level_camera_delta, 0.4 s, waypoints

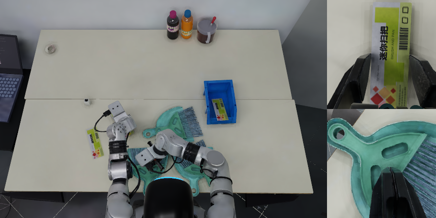R -76 1079 247, -38 84 -38, -60 9 80, 0. L -199 1093 440, -27 87 41, 85 2 53, 45. Camera 1117, -2 91 41, 100 2 0

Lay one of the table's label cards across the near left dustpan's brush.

R550490490508462502533 L520480470502555499489
